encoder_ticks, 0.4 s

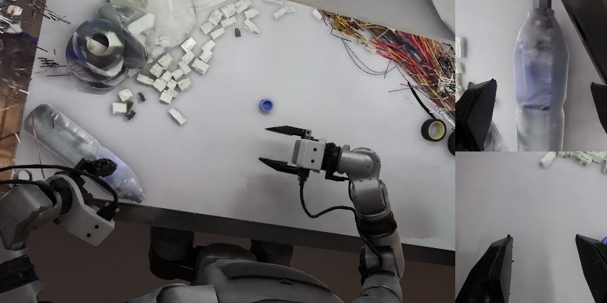R joints -27 -31 23 -9 9 24 65, 235 -7 44, 0 86 -51, 100 -1 -2, 51. L joints 43 78 39 9 -11 -66 -72, 123 286 77, 11 -47 -88, -81 47 -35, 80. Camera 270 259 869, -7 -23 -97, 19 -96 21
1745,1694,2306,1945,2155,2319,2785,51,2543,2933,2496,2155,1926,1300,1232,80

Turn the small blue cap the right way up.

1695,1717,2276,2048,2155,2311,2767,50,2543,2933,2496,2155,1926,1300,1232,80
